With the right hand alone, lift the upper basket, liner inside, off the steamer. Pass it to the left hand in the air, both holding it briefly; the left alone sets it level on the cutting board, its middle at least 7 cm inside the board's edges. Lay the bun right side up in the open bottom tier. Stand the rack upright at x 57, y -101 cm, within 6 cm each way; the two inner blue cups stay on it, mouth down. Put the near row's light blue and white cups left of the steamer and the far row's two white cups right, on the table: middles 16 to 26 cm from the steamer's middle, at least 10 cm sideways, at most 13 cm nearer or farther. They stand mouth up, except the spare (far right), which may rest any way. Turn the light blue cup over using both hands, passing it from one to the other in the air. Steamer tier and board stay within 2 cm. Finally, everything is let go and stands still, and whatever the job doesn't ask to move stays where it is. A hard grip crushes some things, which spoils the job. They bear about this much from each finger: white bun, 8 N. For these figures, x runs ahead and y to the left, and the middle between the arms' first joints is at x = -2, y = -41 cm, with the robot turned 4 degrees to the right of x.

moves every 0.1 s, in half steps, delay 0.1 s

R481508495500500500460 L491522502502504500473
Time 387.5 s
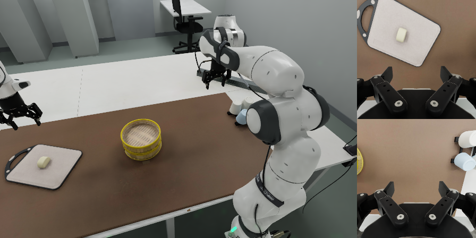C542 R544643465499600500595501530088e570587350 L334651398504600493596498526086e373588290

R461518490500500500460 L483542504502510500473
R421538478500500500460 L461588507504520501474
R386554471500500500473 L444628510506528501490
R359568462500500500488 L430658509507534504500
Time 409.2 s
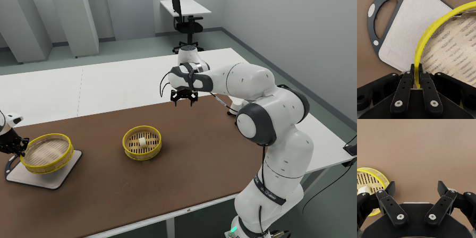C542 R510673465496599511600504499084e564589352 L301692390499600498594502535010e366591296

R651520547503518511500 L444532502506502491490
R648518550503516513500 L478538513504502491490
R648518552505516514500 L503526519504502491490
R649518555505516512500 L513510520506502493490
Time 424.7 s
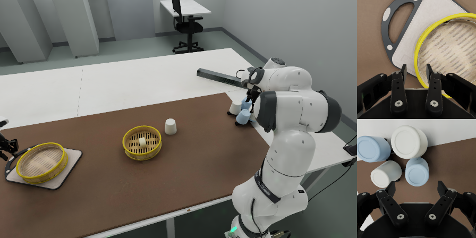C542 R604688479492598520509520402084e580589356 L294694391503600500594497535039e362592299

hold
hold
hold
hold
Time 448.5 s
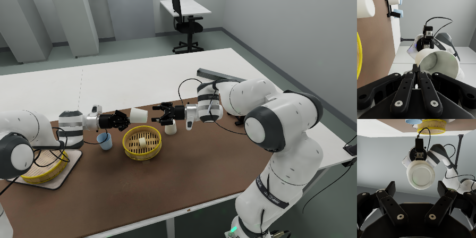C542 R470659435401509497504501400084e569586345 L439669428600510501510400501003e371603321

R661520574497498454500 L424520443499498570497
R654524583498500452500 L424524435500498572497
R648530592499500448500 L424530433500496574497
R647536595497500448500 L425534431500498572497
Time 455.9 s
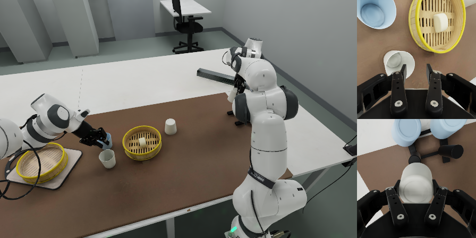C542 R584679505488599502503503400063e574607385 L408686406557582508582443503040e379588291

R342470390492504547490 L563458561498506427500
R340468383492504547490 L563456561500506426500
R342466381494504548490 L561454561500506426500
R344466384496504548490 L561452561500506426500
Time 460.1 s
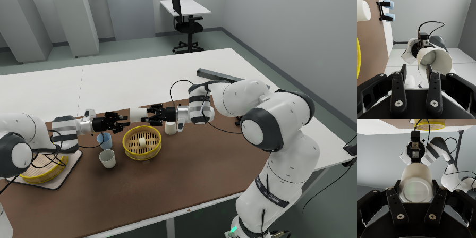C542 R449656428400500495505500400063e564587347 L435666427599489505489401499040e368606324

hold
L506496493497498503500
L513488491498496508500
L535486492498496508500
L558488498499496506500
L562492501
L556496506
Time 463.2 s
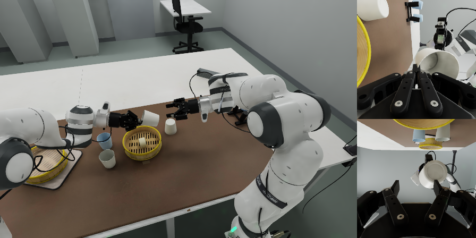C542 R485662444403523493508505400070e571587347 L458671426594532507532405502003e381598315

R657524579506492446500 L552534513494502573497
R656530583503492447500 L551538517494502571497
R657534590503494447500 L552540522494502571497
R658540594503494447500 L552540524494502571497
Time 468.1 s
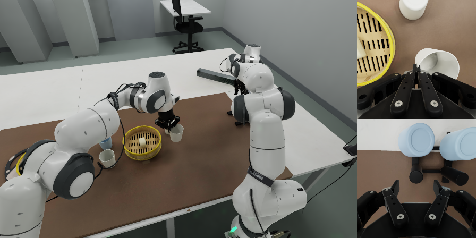C542 R596694508500600501530501405070e574614391 L485694430513599504599487506003e412617326

R500588500 L493600486
R500584500 L495584486
R500564500 L499558489
R500548500 L501542496
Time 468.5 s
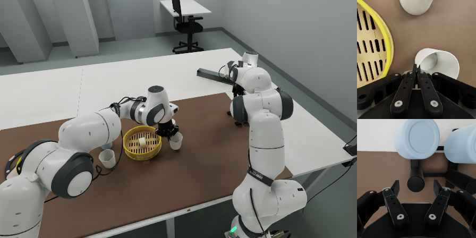C542 R596703508500600501530501405070e574615392 L484706428513599504599486505003e412616326

R500530500 L502524499
R500518502 L503514503
R500512502 L505506503
R500512502 L505504505
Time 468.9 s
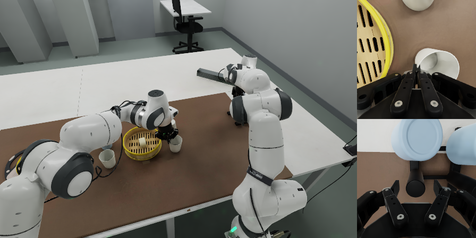C542 R596706508501600501530500405070e574616392 L484709427513599504599487505003e412616326

R500512502500498502460 L505502505497502495527
R500514502500498502460 L505502505497502495526
R500514502500498502460 L505484503497500495526
R500512502500498502460 L507468504497500495514
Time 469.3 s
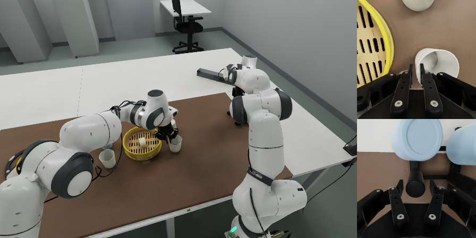C542 R596707508501600500530500405039e574616393 L484709428514599504599485505028e411616326

R500508502501498502460 L504432501
R500506502501498502464 L499400498
R500490502501498502464 L456388478
R500474502501498502464 L415390462
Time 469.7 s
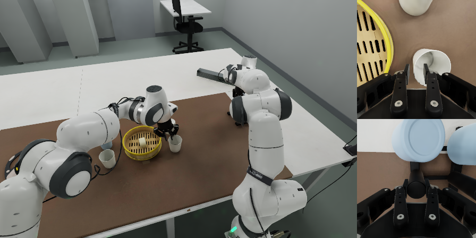C542 R596707508500600500531500405036e574616393 L482697429516599505599484504029e408612323

R480460497 L374404445
R463446493 L347420428
R432448485 L334430414
R403452475 L332434407
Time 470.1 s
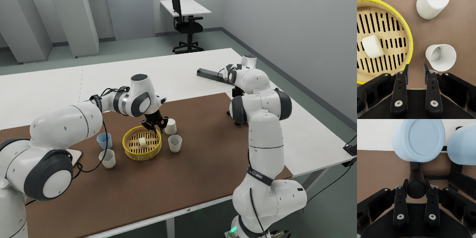C542 R593705509500600501532501405036e572615392 L465686425516599504599484504029e401603316

R385460464 L336434406
R379468455498506501490 L340436407
R382472451498506500490 L358442416
R388472453499506498490 L377450425
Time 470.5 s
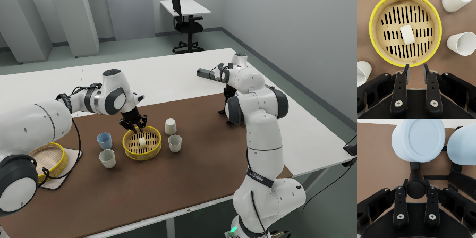C542 R573703506499600501533501406036e566612389 L439675415515599504599485504029e390592300

R400472454500506498490 L411464438
R410472456501506496490 L436474451
R434472460501506496490 L466486464
R453472465499504496490 L484494475
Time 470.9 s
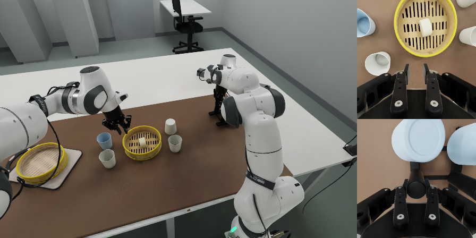C542 R559703503497600500533501406036e563610386 L429671410515599504599485504029e386589293

R478472472500504494490 L494498482
R497472479501504494490 L497498487
R506472483502506492490 L497496489
R508472484501506494490 L498494491
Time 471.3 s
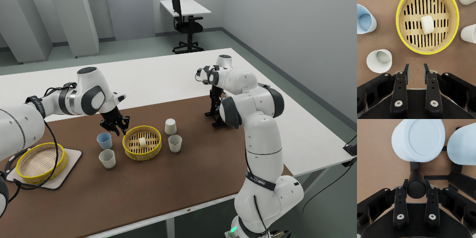C542 R556703501497600500533501406036e561609384 L428671408516599503599484505029e386588291

R506472483500504494490 L500494494
R506472483500504494490 L501496494
R503474482500504494490 L503500497
R500482484
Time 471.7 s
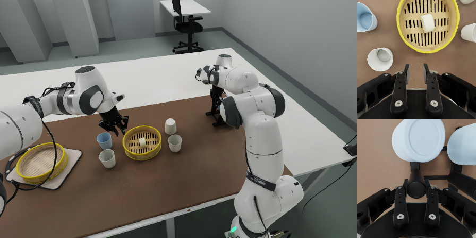C542 R557700500499600501531501405036e562607383 L428670407516599503599484505029e386588291

R499492487
R500500494
R502504499 L501500504
R501506502 L501500504
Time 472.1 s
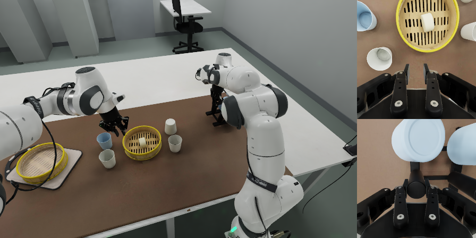C542 R556699499500600501531501405036e562606381 L428670407516599502599484505029e385588290

R501504504 L501500504
R500504506 L501500504
R502504507 L501500504
R502504507 L501500504
R502502507 L501500504
R502502507 L501500504
R502502507 L501500504
R500502506 L501500504
R500500508 L501500504
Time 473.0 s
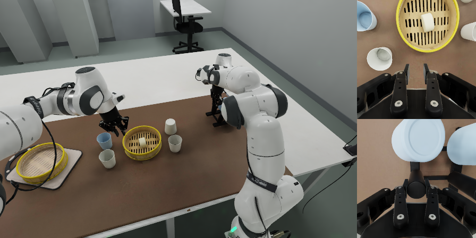C542 R557700498500600500531500405036e562606382 L428670407516599503599484505029e385588290

R500498506 L501500504
R500498506
hold
hold
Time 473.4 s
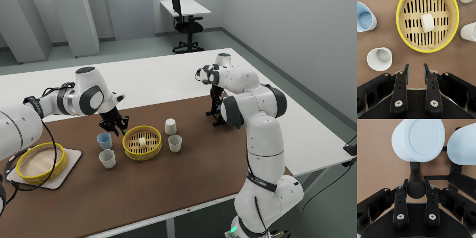C542 R556700499500600501531501405036e561606382 L428670407516599503599484505029e385588290

hold
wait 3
R500512498
R500526498
R500530498
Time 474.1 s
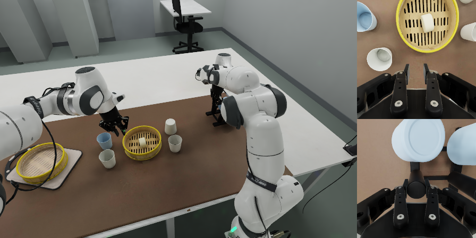C542 R557701499501600500531500405036e561607383 L428670407516599503599484505029e386588290

R500532500
R500526502
R498522501
R498514501
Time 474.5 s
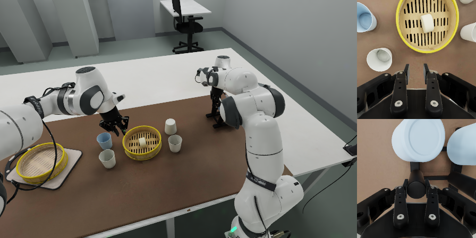C542 R557705499501600499531498405036e561608384 L429670408516599503599484505029e386588291

R496508501
R496506501
R496504501
R496502501505500503534
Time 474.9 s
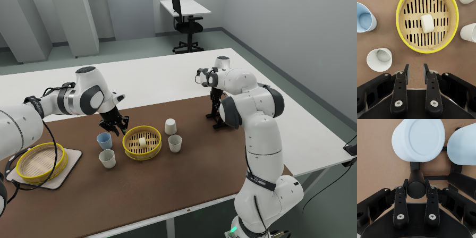C542 R557705499502600499531499405036e561608384 L429670408516599503599484505029e386588291

R496502501505500503534
R497484497503500505534
R496466493501500504528
R494426490501500504516
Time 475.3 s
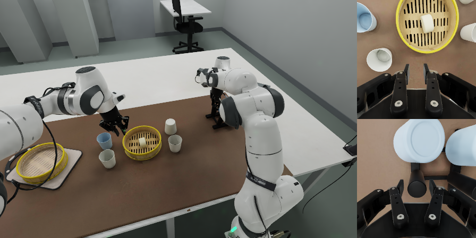C542 R557704501501600501531500405066e561608383 L429670408516599503599484505029e386588291

R495392488
R497370487
R500364485
R503390488
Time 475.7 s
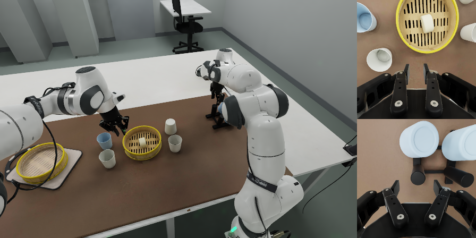C542 R556686500498600503531503405070e563604380 L429670408516599503599484505029e386588291

R506420491
R506458493
R508484494495500495500
R506498493495500495500
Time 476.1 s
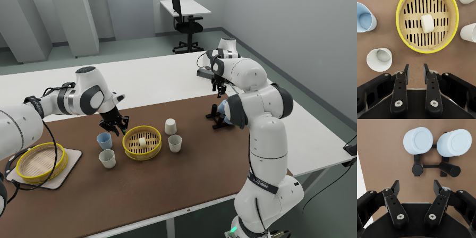C542 R556678500498600503531503405070e564603378 L429670408516599503599484505029e386588291

R505502495495500497500
R505502495
R505502497
R504500499
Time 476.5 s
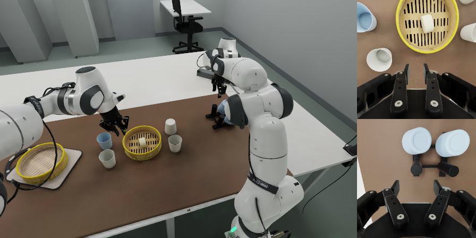C542 R557678499499600501531501405070e564603379 L429670408516599503599484505029e386588291

hold
R501502504
R501502504
hold
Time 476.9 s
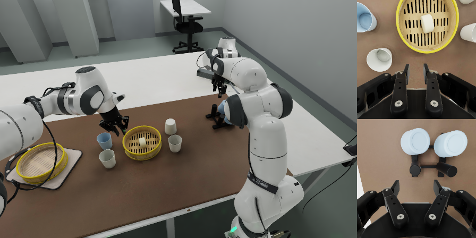C542 R557678499500600500531501405070e563603379 L429670408516599503599484505029e386588291

hold
hold
hold
hold
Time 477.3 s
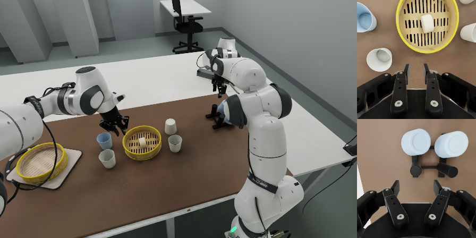C542 R557678499500600500531500405070e563604380 L429670408516599503599484505029e386588291

hold
hold
hold
hold
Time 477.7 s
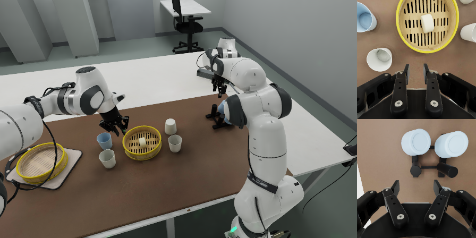C542 R557678499500600500531500405070e563604380 L429670408516599503599484505029e386588291

hold
hold
hold
hold
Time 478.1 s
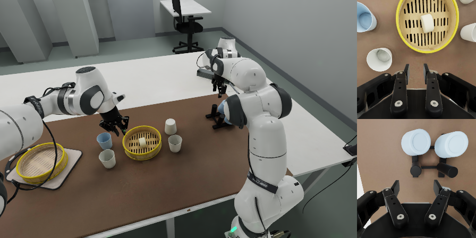C542 R557678499500600500531500405070e563604380 L429670408516599503599484505029e386588291

hold
hold
hold
hold
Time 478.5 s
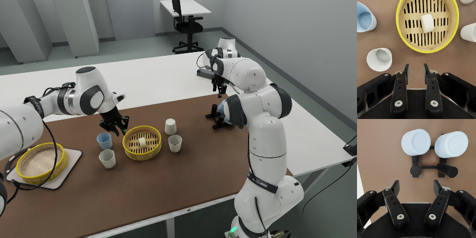C542 R557678499500600500531500405070e563604380 L429670408516599503599484505029e386588291

done
